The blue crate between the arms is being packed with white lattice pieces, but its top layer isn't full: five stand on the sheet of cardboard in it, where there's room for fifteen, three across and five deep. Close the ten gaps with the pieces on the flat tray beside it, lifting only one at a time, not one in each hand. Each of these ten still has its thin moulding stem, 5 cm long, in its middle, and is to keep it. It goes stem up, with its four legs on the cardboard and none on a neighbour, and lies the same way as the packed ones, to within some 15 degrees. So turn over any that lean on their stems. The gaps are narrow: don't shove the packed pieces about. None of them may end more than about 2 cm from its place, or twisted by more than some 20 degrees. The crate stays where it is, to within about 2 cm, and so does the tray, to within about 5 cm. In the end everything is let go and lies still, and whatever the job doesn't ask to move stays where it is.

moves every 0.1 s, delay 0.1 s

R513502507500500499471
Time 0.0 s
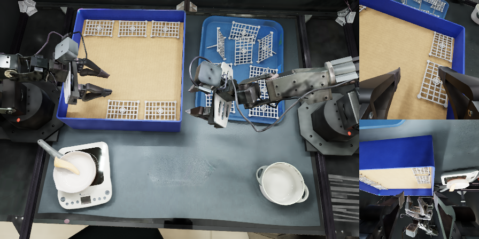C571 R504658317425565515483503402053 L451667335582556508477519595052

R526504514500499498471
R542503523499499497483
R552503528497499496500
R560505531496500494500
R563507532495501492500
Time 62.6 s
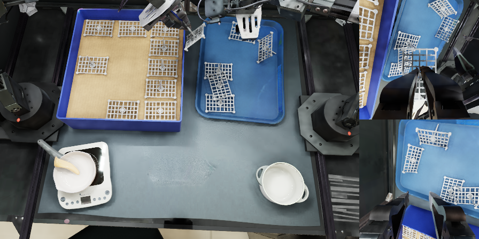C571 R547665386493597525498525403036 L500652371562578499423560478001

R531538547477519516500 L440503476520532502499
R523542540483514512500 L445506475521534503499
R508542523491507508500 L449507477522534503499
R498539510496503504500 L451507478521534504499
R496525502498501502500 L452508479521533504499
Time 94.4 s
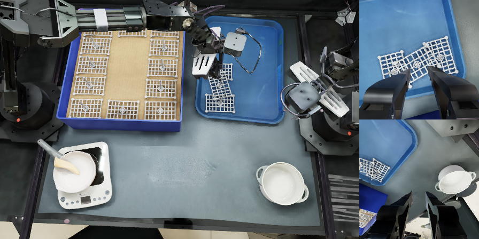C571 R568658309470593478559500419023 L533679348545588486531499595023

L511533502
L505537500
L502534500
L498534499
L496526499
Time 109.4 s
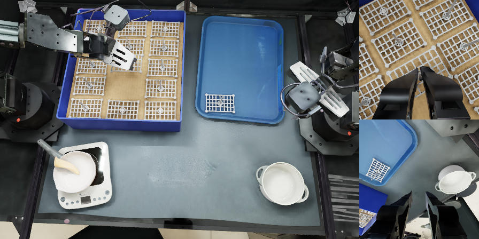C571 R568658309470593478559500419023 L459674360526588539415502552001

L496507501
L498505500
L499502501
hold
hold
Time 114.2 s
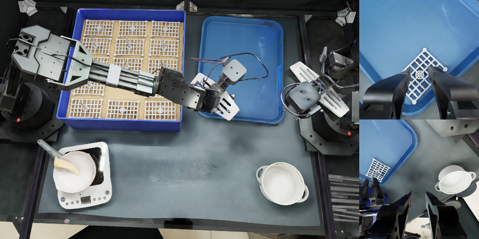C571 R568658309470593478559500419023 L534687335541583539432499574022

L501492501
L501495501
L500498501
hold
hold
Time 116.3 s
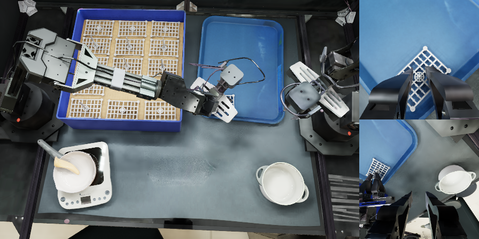C571 R568658309470593478559500419023 L534694335542582539432500573015

L500500500500500500484
L500500500500500500495
hold
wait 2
L500484500
L499468500
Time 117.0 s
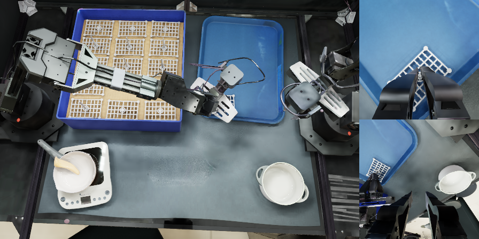C571 R568658309470593478559500419023 L534694335542582539432500573001

L499444499
L502421499
L492412500500500496499
L480413500500500496499
L459428501499500497499
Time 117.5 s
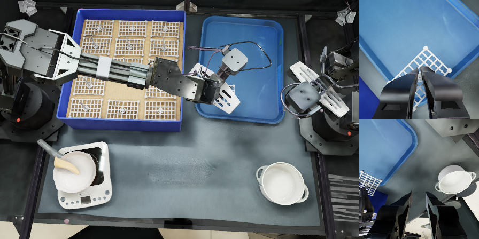C571 R568658309470593478559500419023 L529669336540583540432498573001

L442445502
L429467503
L424481503
L422490503
L422494503
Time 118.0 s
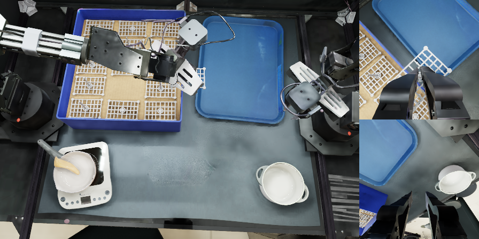C571 R568658309470593478559500419023 L500654339541583539431500573001

L423498503
L423501503
L426514504
L429524504
L451541503
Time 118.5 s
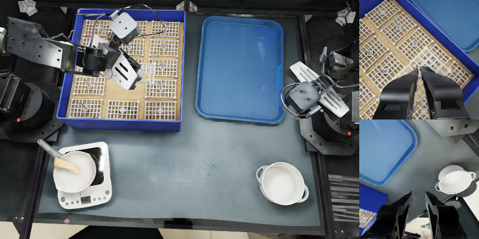C571 R568658309470593478559500419023 L464657342542582539431501573001

L471551501
L488552499
L496546499
L499530499
L500517499
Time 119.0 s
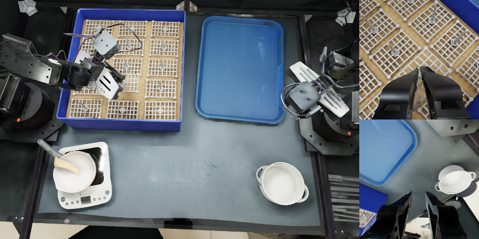C571 R568658309470593478559500419023 L458673342543582539431502573001

L500508500
L500507500
L500506500
L500506499
L499504500
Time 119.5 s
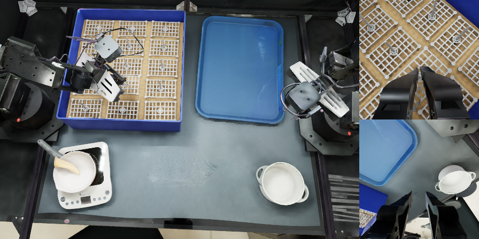C571 R568658309470593478559500419023 L459674342542582539432501573001

L500502500
L500502499
L500501499
hold
hold
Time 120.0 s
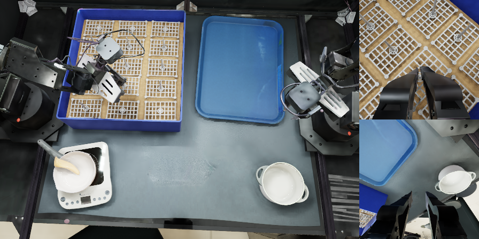C571 R568658309470593478559500419023 L459675342542582539432500573001

hold
L500504500500500499499
L500509501499499499499
L501511501
L500511501
L500507501
L500503502
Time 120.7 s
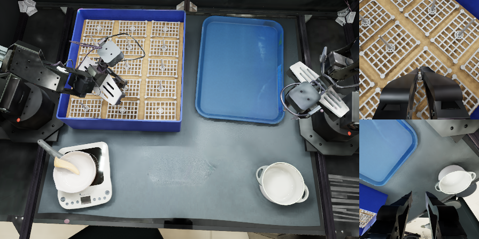C571 R568658309470593478559500419023 L459679342543582538432501573001

hold
L499500502
L499500502
L499501502
L499500502500499500524
L499499501500499500524
L497484497500500500517
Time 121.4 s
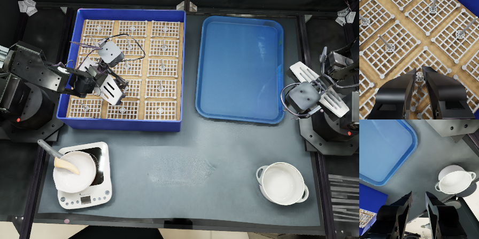C571 R568658309470593478559500419023 L459679342542582539432501573021

L495469492499501500500
L504456472496511504500
L513452453493520508500
L520458443492524510500
L522466441491524510500
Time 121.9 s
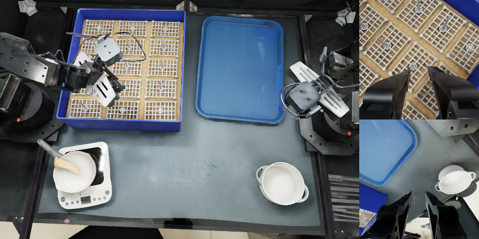C571 R568658309470593478559500419023 L460664329538589525449498586023

L520475449493518508500
L518479457494513505500
L512485472496508502500
L508490485498504500500
L505492493
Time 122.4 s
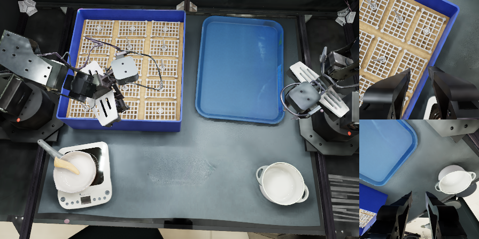C571 R568658309470593478559500419023 L464660317533593515461499592023

L504493495
L505493494
L505493494
L503494495
L502497498
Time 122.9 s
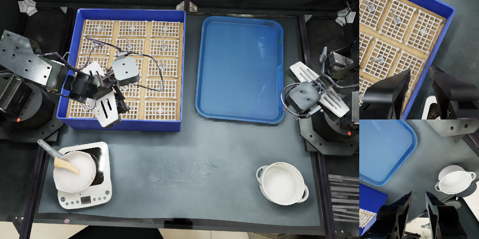C571 R568658309470593478559500419023 L465658315535593514462500592023

L501498500
hold
hold
hold
hold
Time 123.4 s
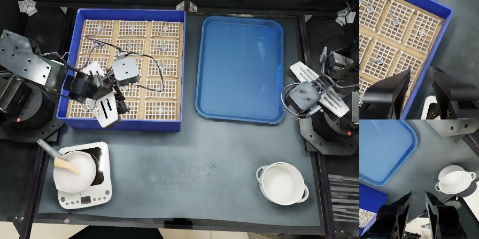C571 R568658309470593478559500419023 L465658315535593514462500593023

hold
hold
hold
hold
hold
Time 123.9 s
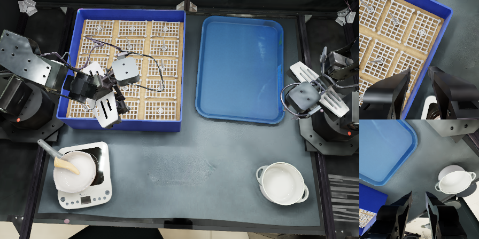C571 R568658309470593478559500419023 L465658315535593514462500593023

hold
hold
hold
hold
hold
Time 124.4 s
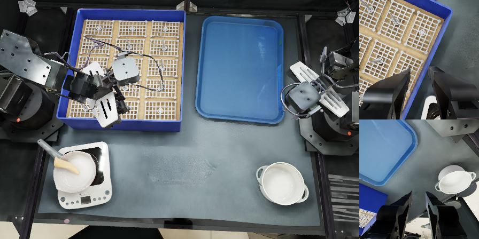C571 R568658309470593478559500419023 L465658315535593514462500593023

done
